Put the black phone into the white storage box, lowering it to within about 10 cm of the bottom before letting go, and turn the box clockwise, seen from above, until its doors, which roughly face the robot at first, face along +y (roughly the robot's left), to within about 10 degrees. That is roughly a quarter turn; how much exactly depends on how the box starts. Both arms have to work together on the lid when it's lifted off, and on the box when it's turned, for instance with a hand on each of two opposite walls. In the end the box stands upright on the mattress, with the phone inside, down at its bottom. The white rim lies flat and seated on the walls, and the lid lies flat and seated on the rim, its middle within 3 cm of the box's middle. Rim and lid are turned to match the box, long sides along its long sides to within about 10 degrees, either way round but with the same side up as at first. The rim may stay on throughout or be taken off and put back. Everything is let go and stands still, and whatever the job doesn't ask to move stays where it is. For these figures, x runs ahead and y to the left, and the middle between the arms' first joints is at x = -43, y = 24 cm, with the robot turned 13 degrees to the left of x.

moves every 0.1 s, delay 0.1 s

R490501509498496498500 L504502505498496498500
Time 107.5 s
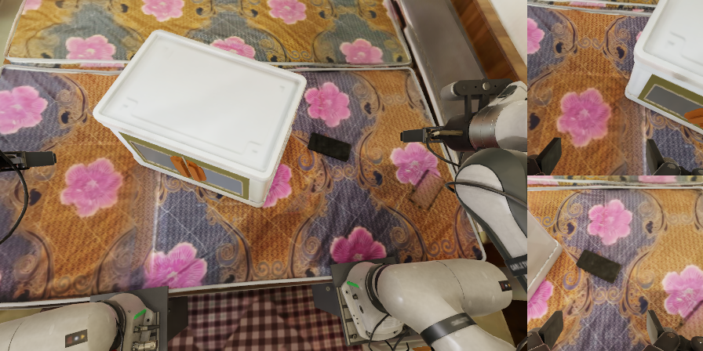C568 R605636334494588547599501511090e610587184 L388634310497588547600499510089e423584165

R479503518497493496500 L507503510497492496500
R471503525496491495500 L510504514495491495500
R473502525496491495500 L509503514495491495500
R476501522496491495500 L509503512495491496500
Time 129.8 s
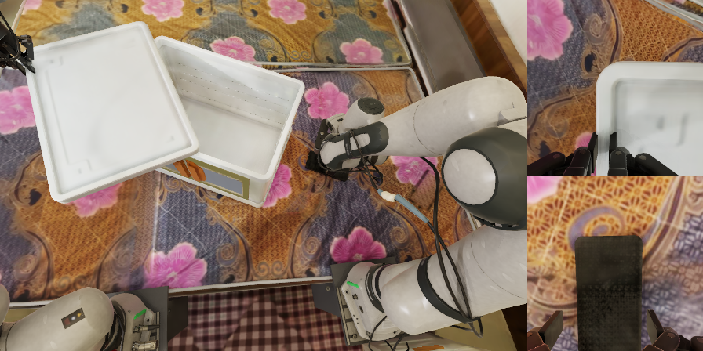C568 R580725354500600500533500594089e590568284 L344656388499600500590500543016e383583275

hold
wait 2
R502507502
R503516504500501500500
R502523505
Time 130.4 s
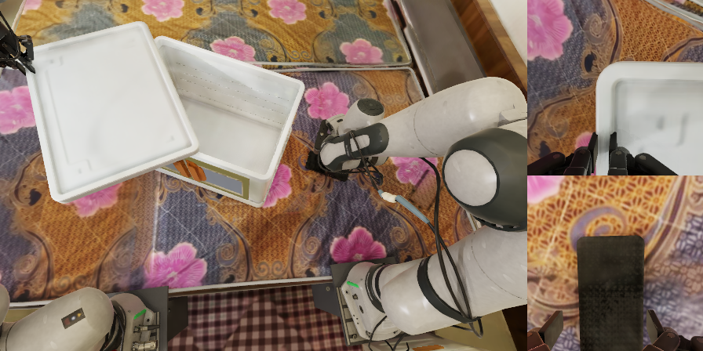C568 R580726354501600500533500594089e590569285 L344656388499600500590500543016e383583275

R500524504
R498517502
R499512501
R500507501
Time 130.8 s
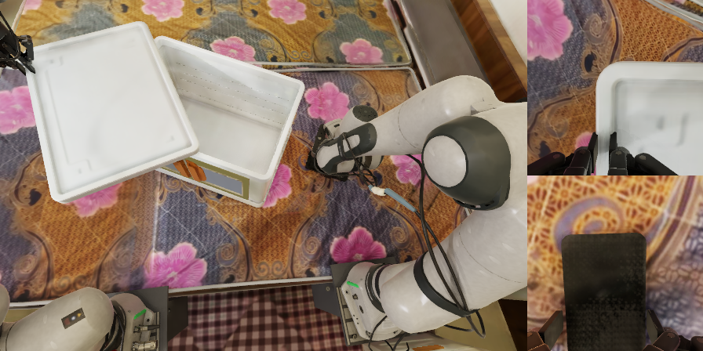C568 R581734355501600500534500594089e588573292 L344656388499600500590500543016e383583275

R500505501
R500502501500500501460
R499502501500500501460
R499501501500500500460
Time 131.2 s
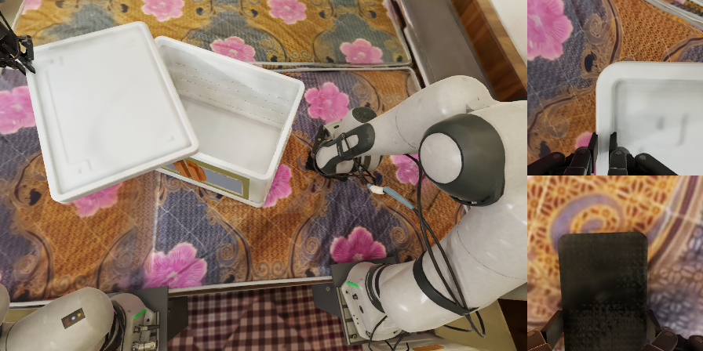C568 R581736355500600500534500594085e588574293 L344656388499600500590500543016e383583275

R498502499500500500460
R499502500500500500460
R500502500500500500460
R500497500
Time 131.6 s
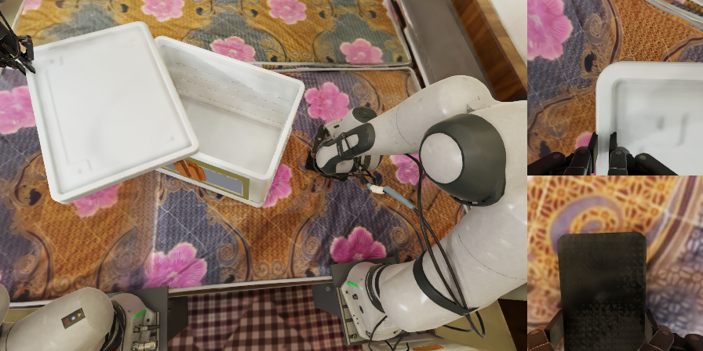C568 R581735355500600500534500594083e589574292 L344656388499600500590500543016e383583275

R500492500
R500479500
R501468500
R501457498
R501453498
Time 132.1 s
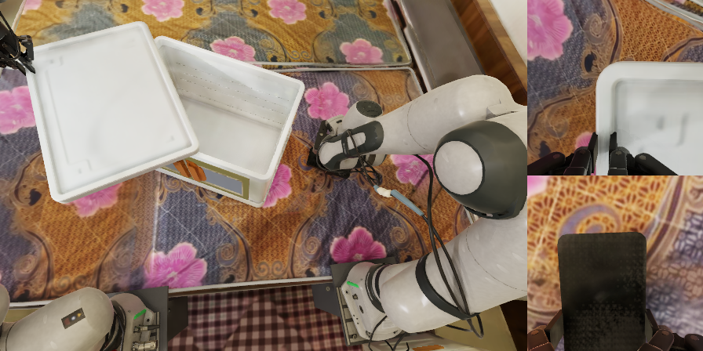C568 R580727356500600500534500594083e590570286 L344656388499600500590500543016e383583275

R500470498
R500489499
R501505499
R500503502
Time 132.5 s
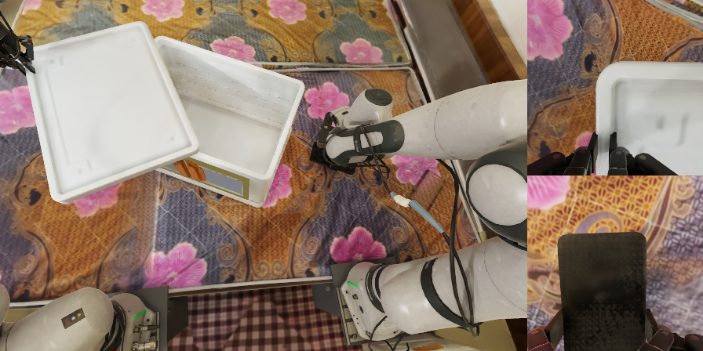C568 R581717355500600500534500594083e593564277 L344656388499600500590500543016e383583275

R500498502
R500498501
hold
hold
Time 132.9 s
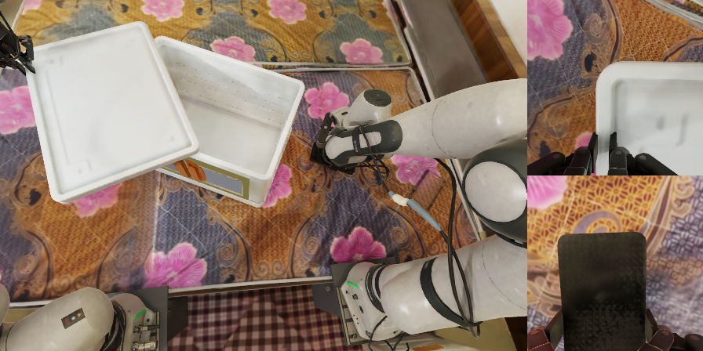C568 R581717355500600500534500594083e593565277 L344656388499600500590500543016e383583275

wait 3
R498482501
R496464502
R494444501
R494441500
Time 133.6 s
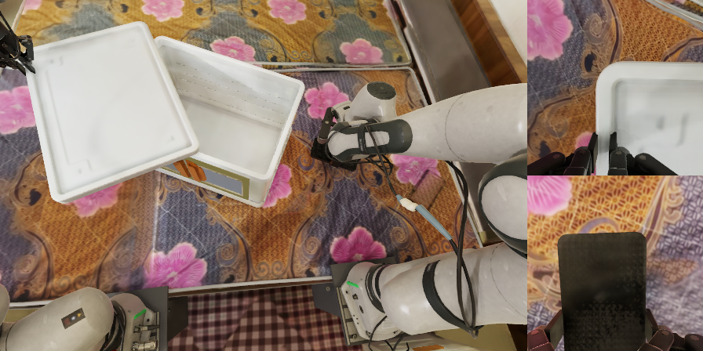C568 R579708356500600501534499594083e595562271 L344656388499600500590500543016e383583275

R494443501
R493444502
R493443503
R492443502
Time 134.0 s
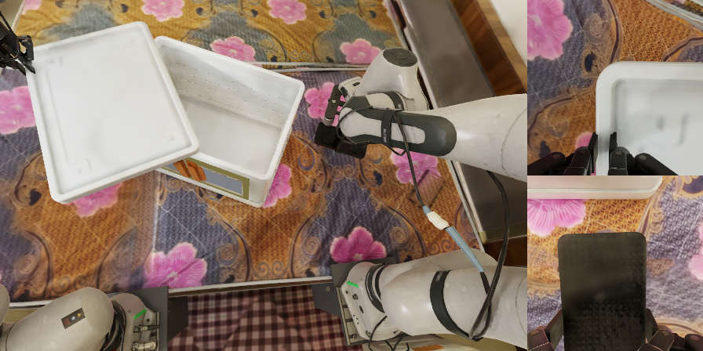C568 R577683357500600501534499594083e601558255 L344656388499600500590500543016e383583275

R492443502
R491444503
R480452506
R470461508
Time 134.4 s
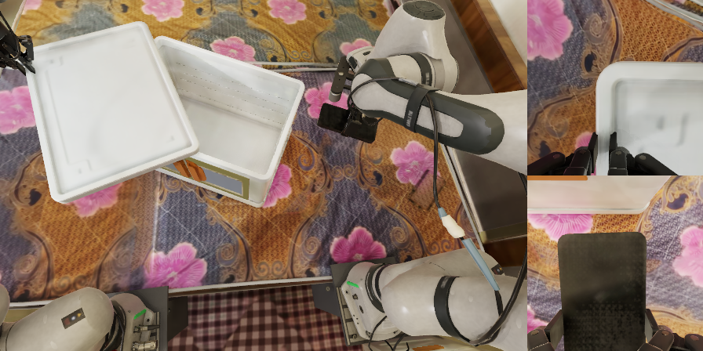C568 R573660358500600501534499594083e603558247 L344656388499600500590500543016e383583275

R463477509
R466485510
R468492511
R466493510
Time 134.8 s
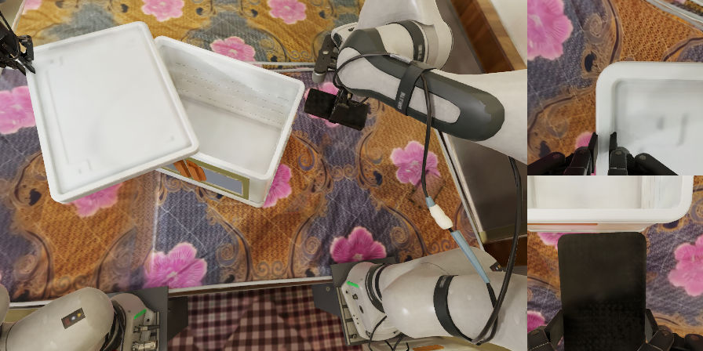C568 R560650361500600501534499594083e601558250 L344656388499600500590500543016e383583275

R464495510
R465496510
R465498510
R465499510
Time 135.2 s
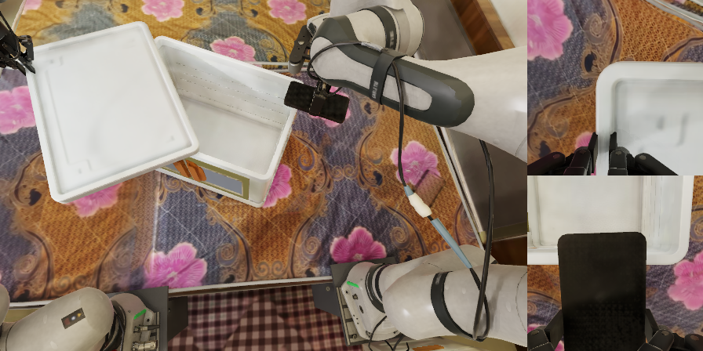C568 R546648364500600501534499594083e596559257 L344656388499600500590500543016e383583275

R464500510
R464500510
R464500510
R464500510
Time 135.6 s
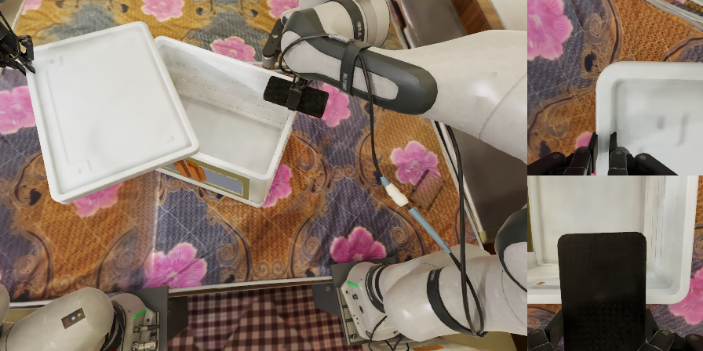C568 R531648368500600501534499594083e590561265 L344656388499600500590500543016e383583275

R465500510
R465501510
R465500510
R464500510
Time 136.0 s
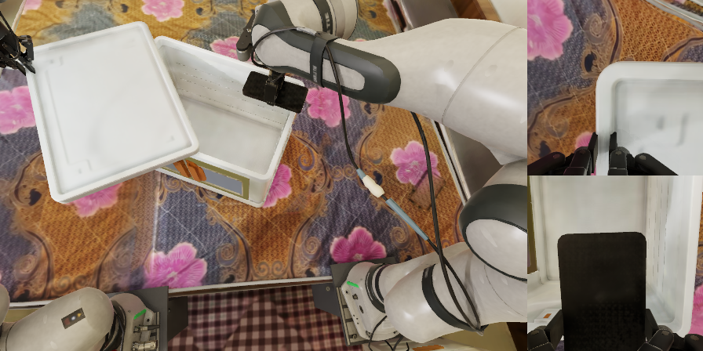C568 R517648371500600501534499594083e584564272 L344656388499600500590500543016e383583275

R465502510
R466505510
R467511510
R467514509
